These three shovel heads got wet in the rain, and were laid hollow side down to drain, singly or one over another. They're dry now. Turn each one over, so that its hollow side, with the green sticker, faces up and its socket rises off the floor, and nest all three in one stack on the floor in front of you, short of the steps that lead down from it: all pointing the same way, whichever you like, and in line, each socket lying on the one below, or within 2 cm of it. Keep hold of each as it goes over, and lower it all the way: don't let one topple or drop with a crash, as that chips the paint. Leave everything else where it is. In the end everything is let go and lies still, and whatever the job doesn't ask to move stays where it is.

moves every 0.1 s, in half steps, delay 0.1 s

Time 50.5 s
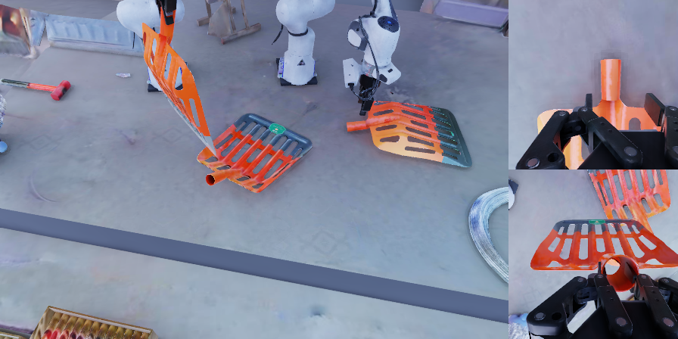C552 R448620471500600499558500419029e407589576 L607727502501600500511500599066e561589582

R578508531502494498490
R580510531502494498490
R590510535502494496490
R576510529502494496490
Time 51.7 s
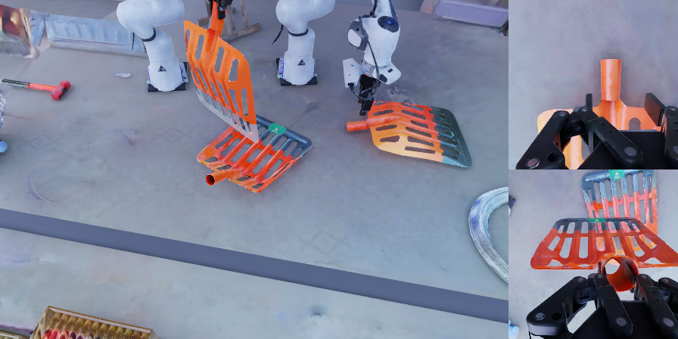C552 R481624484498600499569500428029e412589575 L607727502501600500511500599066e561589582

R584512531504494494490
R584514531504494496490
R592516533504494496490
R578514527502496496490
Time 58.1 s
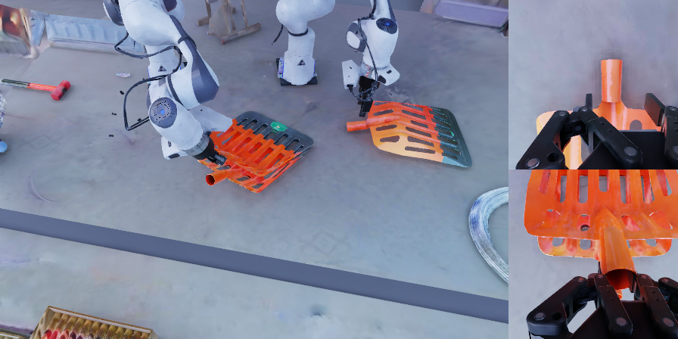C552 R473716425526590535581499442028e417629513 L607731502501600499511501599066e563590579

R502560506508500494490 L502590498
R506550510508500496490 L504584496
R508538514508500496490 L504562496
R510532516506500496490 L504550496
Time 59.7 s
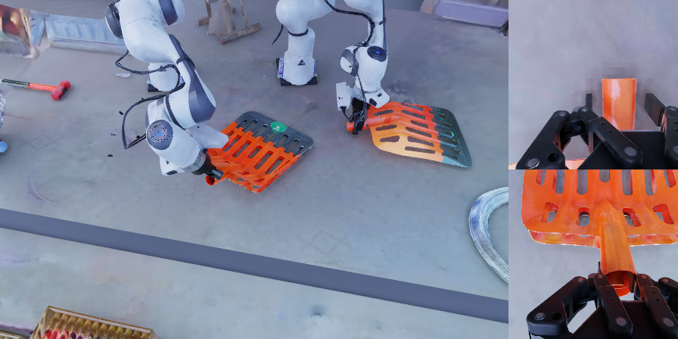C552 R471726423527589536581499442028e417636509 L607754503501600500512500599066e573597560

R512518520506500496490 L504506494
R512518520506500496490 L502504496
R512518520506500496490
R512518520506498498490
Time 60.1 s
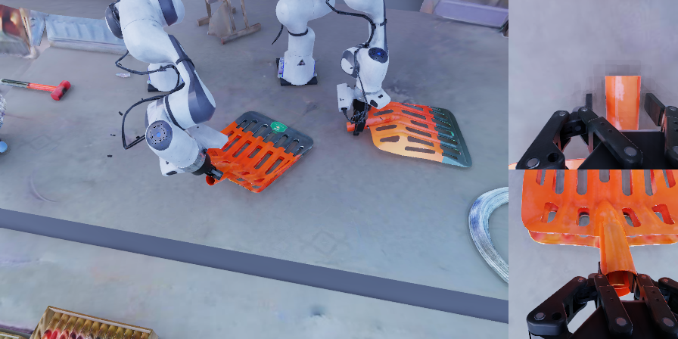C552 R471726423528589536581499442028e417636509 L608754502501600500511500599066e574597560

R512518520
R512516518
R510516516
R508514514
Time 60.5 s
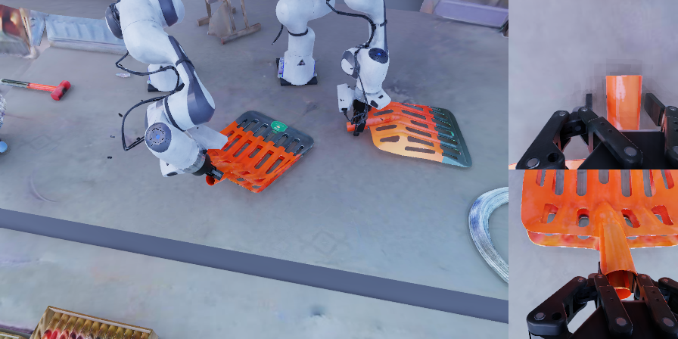C552 R471726423528588538581499442028e417636509 L608755502501600500511500599066e574597559

R508512514
R508512514
R508512514
R506510512
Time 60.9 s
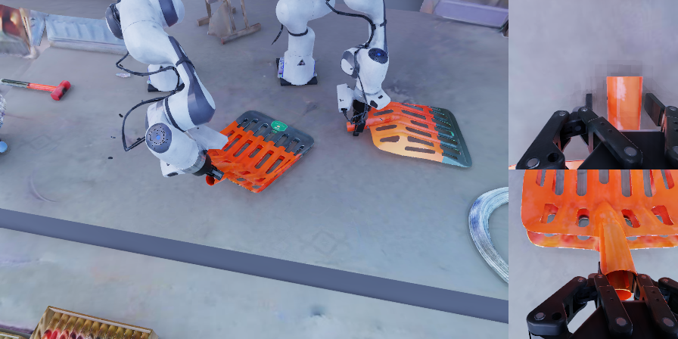C552 R472727424528588538581499442028e418636509 L607755502501600500512500599066e574597559

R504508510
R500504506
R500502504
R498502504
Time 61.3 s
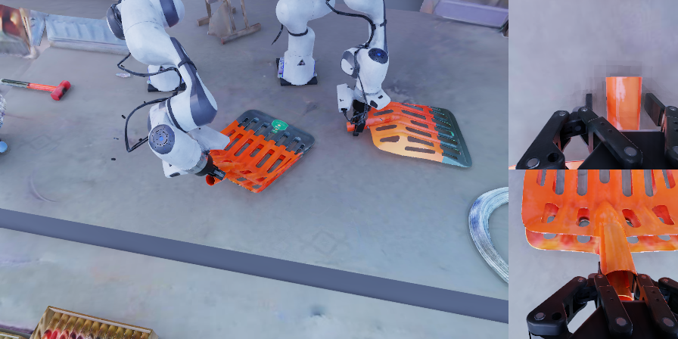C552 R472728425528588539582499442028e418637509 L607755502501600500512500599066e574597559

R498502504
R500502500500502502538 L500498500500500502460
R502504498500502502538 L500498500500500502460
R488462488500502502538 L492450500502500502460
R474420478500502502530 L482404502502500500460
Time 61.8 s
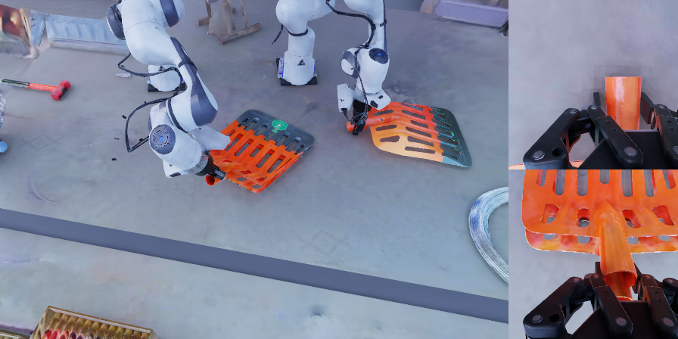C552 R473728425528588539582499443049e418636509 L607754502500600501511499599033e572596562

R448382473496502504516 L480358500500500500467
R430360473492504506500 L478328502498500498470
R440392481494504506500 L482360502496500496470
R432402495494504508500 L488356504494498496470
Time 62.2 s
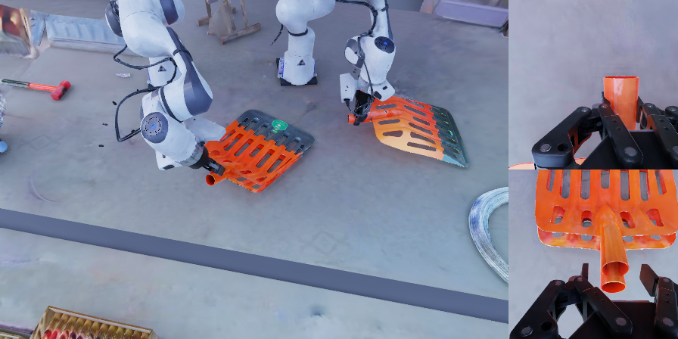C552 R468713422527589537582499443066e417633510 L605737502498600503512497599029e566592573

R424410505492502510500 L494358506494498496490
R420424513492502510500 L502364504496496496490
R416432523492502510500 L508368500496496494490
R416438529492500510500 L514374496496498494490
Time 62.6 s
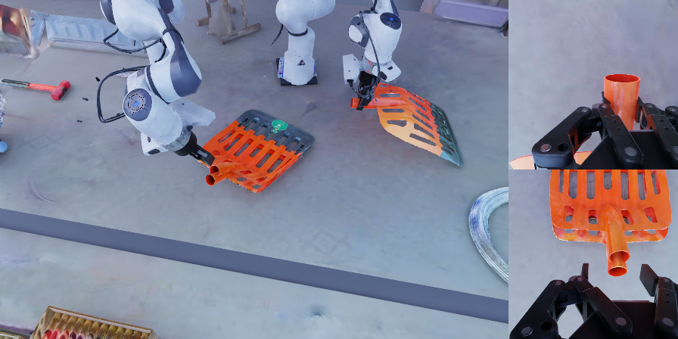C552 R461702422526591533581498442066e415626514 L605719503497600502512498599029e559589587

R430456527494498510500 L514404494496498494490
R432462525492498510500 L522408494498498494490
R434466523490498510500 L528406492498498494490
R428466525490498510500 L536394492498498494490
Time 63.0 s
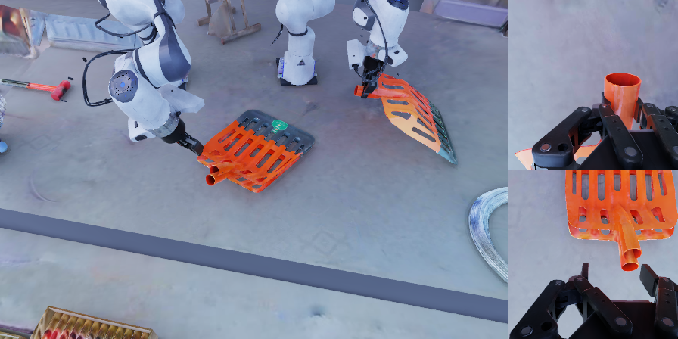C552 R454696425524592532581499442066e412618520 L605707503497600502512499599029e555588595

R436470521490498510500 L534408492498500492490
R434470523490500510500 L540406495498500492490
R434472525490500510500 L546402495498500492490
R430472527490498510500 L554394495498502492490
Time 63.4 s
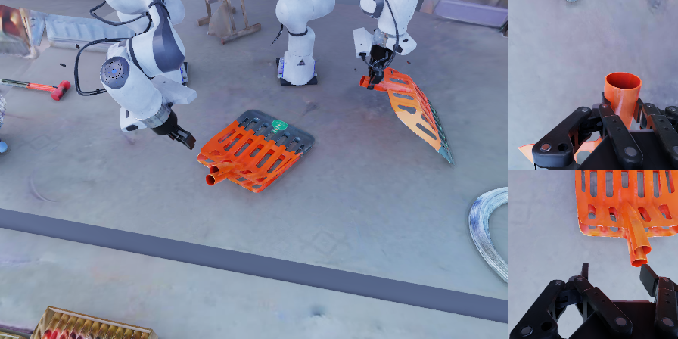C552 R449692428522593529581499441066e410612525 L608696502496600501511499599029e554588598

R438476523492498510500 L550408497498502490490
R438476523490498508500 L556408495498500490490
R438478523490498508500 L560406495500500490490
R434476525490498510500 L568400495500500490490
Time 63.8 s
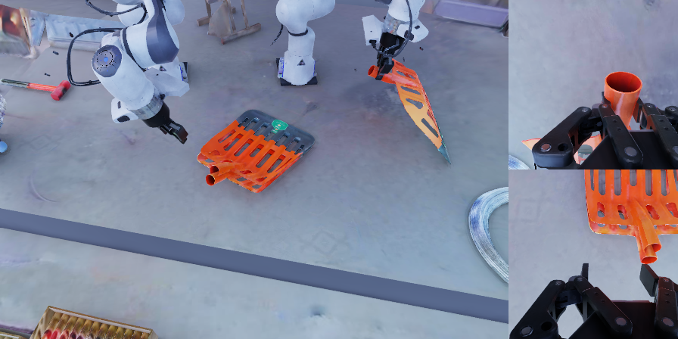C552 R443689431521594527581499442066e409607530 L613685501495600501511500599029e554589599

R442480523492498510500 L562414495500500490490
R444478523490500510500 L568416493500500490490
R444480523490498508500 L574418491502500490490
R440480525490498508500 L584414489502500490490
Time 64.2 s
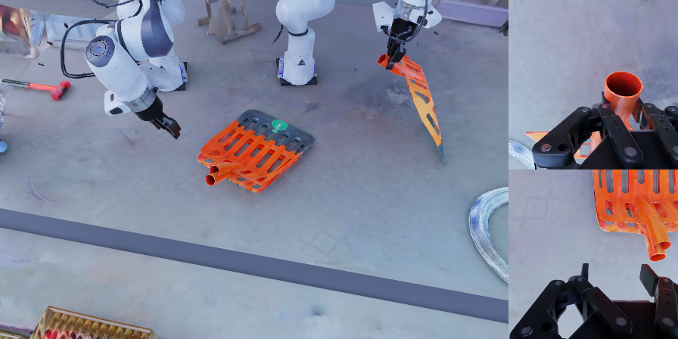C552 R438688434519595525581499442066e408604534 L619674501495600499511501599029e555589599

R444482521492498508500 L578428489502500490490
R444482519490498510500 L586432485504500490490
R446484519490498510500 L592434483504500490490
R444482521490498510500 L602430481504498490490
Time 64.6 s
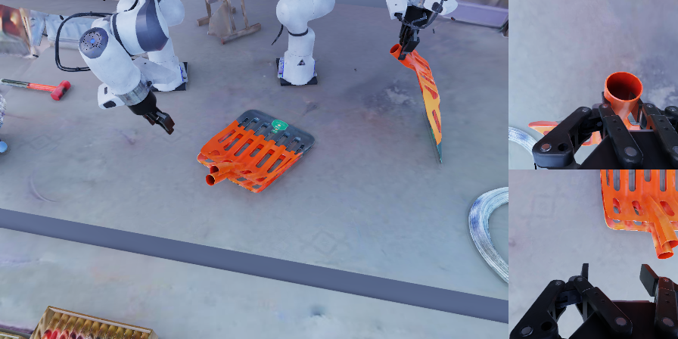C552 R433686437518596523581499442066e407601539 L627666500496600499512502599029e557588596

R450484519492498508500 L590440483504498490490
R450484519492498508500 L596444483504498490490
R448484517492498508500 L602448483504500490490
R446486517490498508500 L614448483504500490490
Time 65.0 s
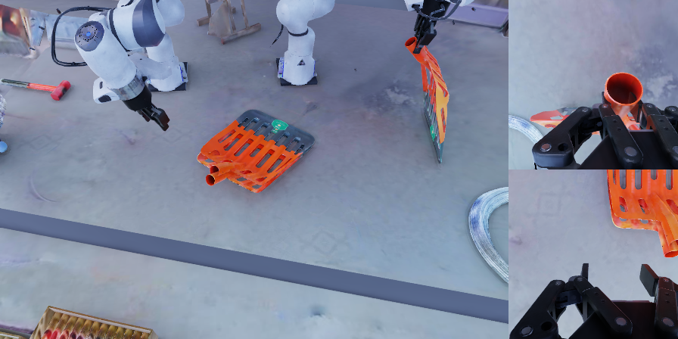C552 R429685440517596522581499442066e406598542 L637659499496600499512501599029e561589590

R452486515492498508500 L598456485504500492490
R454486515492498508500 L604460483504498492490
R454484515492498510500 L608464483504498494490
R452484515490498510500 L618466482502498494490
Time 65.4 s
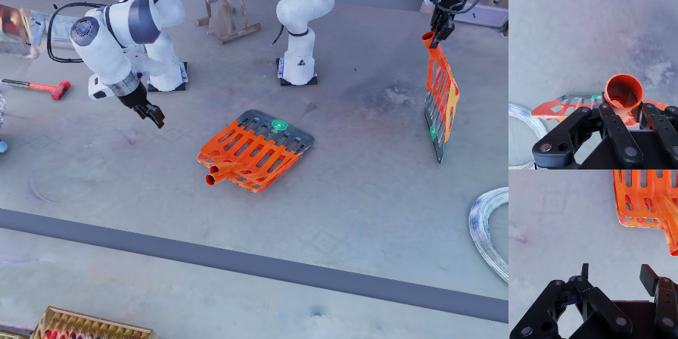C552 R426685442516596521581499442066e405597546 L648654498497600500512501599029e566589584

R456486513492498508500 L600472483502498494490
R456486513492498508500 L604478483502498494490
R454486513492498508500 L610482483502498496490
R454486513492498508500 L620484482
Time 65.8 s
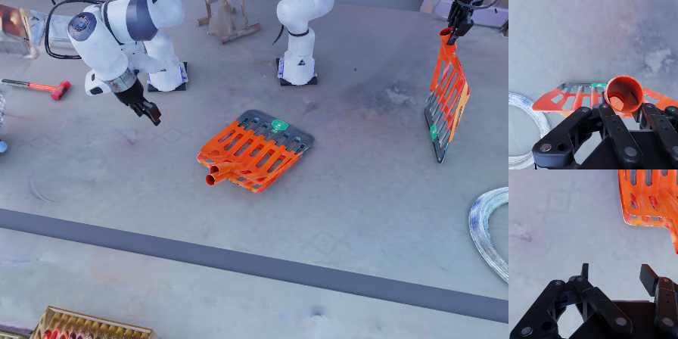C552 R423685444515597519581499442066e405595548 L659651497498600499513501599029e572592576

R458486511492498508500 L606488483502496496490
R458486511492498508500 L610492483504496494490
R458486511492498508500 L614496485504498494490
R456486511492498510500 L622498484504498494490
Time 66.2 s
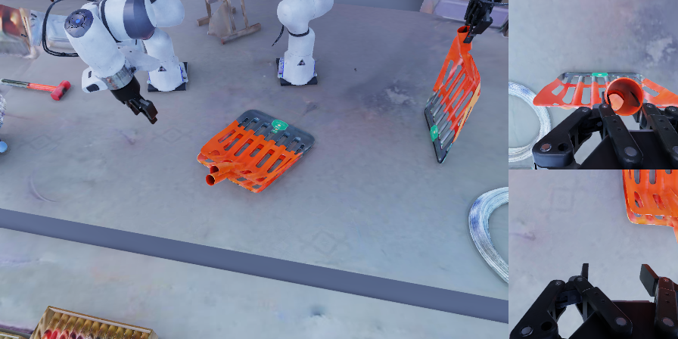C552 R420684446515597518581499441066e404594551 L671649495498600499512501599029e580596569

R460486509492498508500 L608500485504498496490
R458486509492498508500 L580480489504504496490
R456486511492498508500 L554456493504510496490
R454486511492498510500 L506454498502520494490
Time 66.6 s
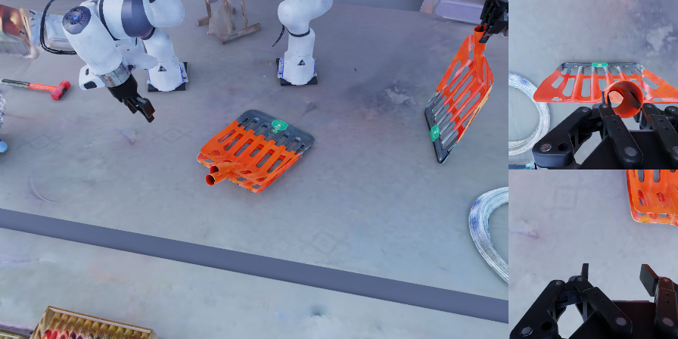C552 R418684447514597517581499441066e404594553 L680648494497600500515500599029e586600563

R456486511492498510500 L468454502500526494490
R460486511492498508500 L442454505498530492490
R462486510492498508500 L422458513498534492490
R462486510492498508500 L410460521498534490490
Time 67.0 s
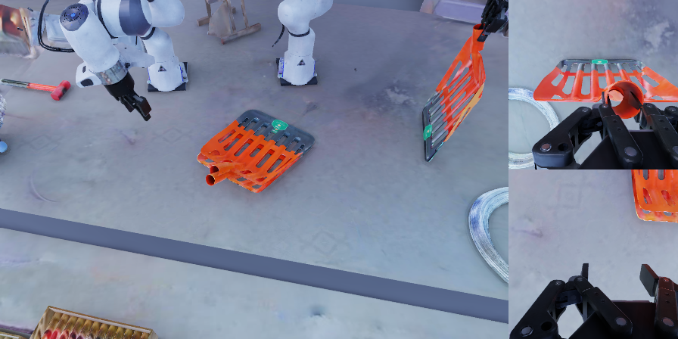C552 R415684449513598516581499441066e404593555 L673645492494600501530501595029e584599564

R462486508492498508500 L412466527498534488490
R464486508494498508500 L414470529498534486490
R464486506494498508500 L418474529498536486490
R466486506494498508500 L422476527496534486490
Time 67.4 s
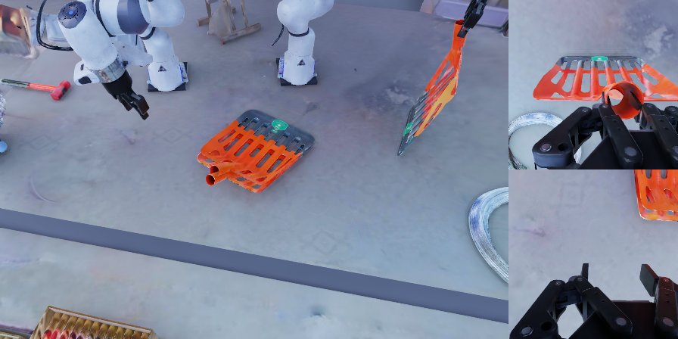C552 R413684450513598515581499441066e404592557 L656643494493600502550502587029e574593573

R466486504494496508500 L424478523496534486490
R468486504494496508500 L424478521496534486490
R468486504494498508500 L426478519496534484490
R468486504492498508500 L426476519496534484490
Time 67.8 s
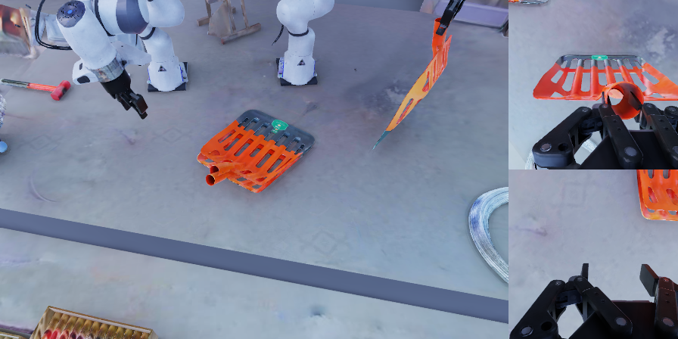C552 R412684450513598515581499441066e403592557 L643643496493600502564503577029e567590581

R468486504492498508500 L424476519494536484490
R468486504494498508500 L428474517494534484490
R470486504494498508500 L428474517494534484490
R470486502494498508500 L428474517494534484490
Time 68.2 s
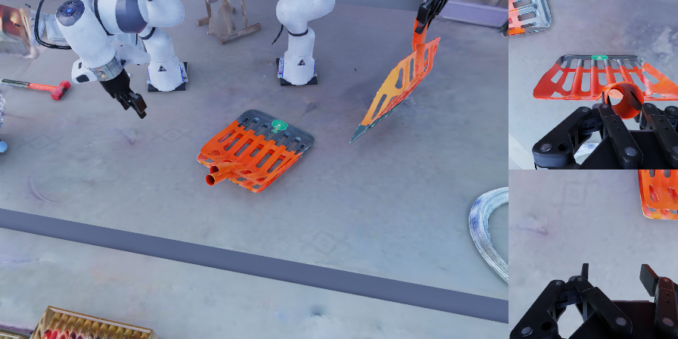C552 R412684451512598515581499441066e403592558 L628643498493600503577504563029e561589590

R470486502494498508500 L430474515492534484490
R472486502494498508500 L430474513492534484490
R472486502494498508500 L430474513492536484490
R478488502496498506500 L432474511492534484490
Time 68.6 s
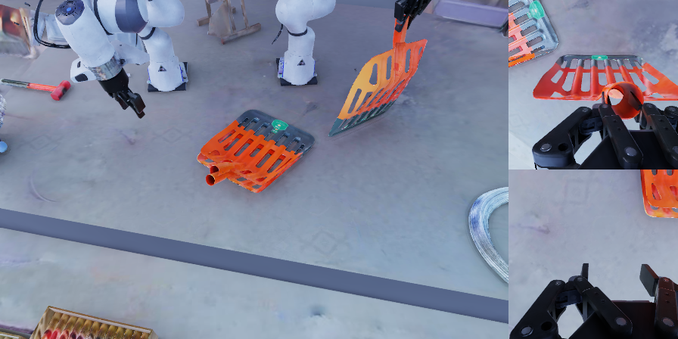C552 R409683451510599514581499441066e403591559 L613642500493600504588505547029e556589598

R486492502 L432474511492534484490
R494496502 L432474511492534484490
L438474511490532486490
R502504498 L460472507490522486490
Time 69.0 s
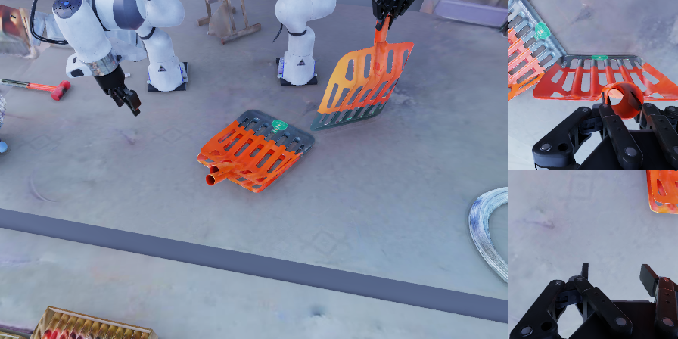C552 R407682451509599512581500442066e403591561 L599643501494600504595504529029e552589605

R502504498 L470472506490518486490
L476472504490516488490
L480472500492514488490
L482472498492512488490
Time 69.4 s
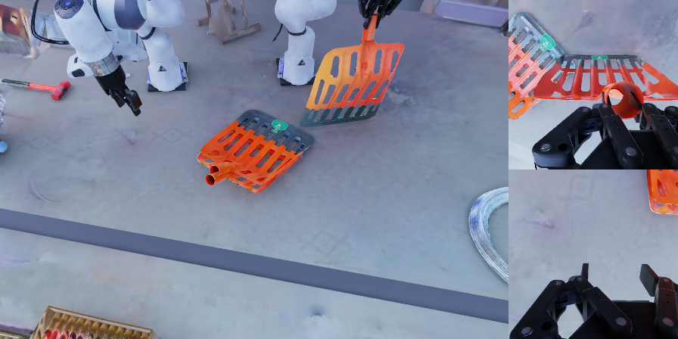C552 R408682451509599512582500442066e403591561 L592643503495600504598504519029e551590610

L486470496492510490490
L490470496490508490490
L494468498490506490490
L494468498490506490490
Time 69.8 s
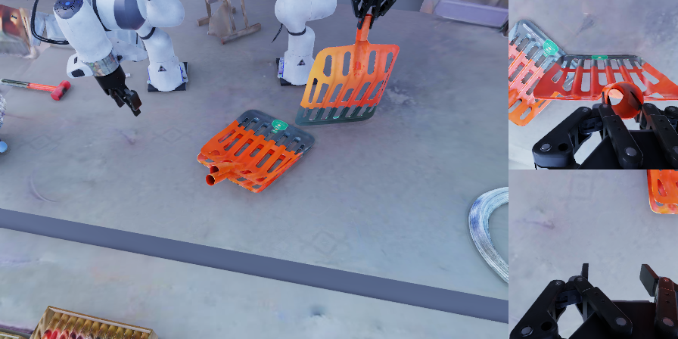C552 R407682451509599512582500442066e403591561 L588643503496600504599504513029e550591611

L494468496490506490490
L494468496490504490490
L500468494490502492490
L506468494490500492490
